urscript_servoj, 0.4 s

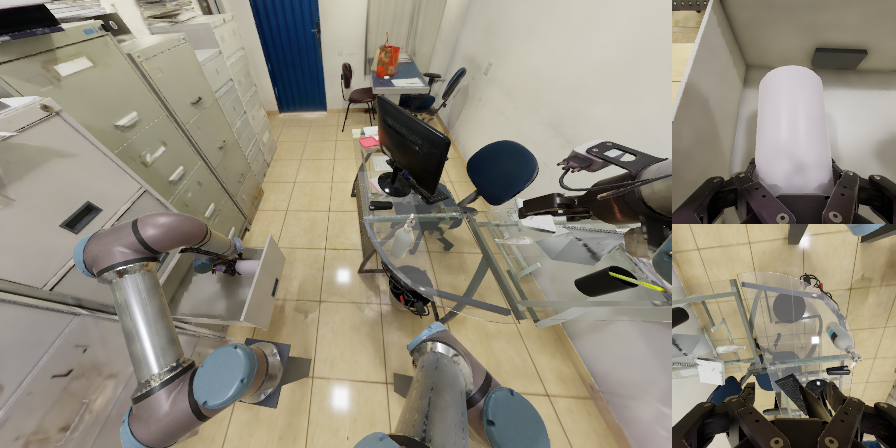R joints 44 -127 111 -95 -71 -40, 370 -369 433, 48 -2 -88, 3 100 -1, 87. L joints 127 -24 92 -146 -107 -56, 432 701 -278, 2 -34 -94, -100 -9 1, 81. Camera 57 26 771, 58 12 -80, 13 -99 -5
servoj([0.7675, -2.2213, 1.9320, -1.6502, -1.2384, -0.7034]) # right
rq_move(2) # right
servoj([2.2094, -0.4213, 1.6028, -2.5493, -1.8650, -0.9769]) # left
rq_move(20) # left

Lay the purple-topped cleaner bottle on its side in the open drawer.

rq_move(0) # right
servoj([2.2121, -0.3977, 1.5913, -2.5633, -1.8654, -0.9709]) # left
rq_move(136) # left
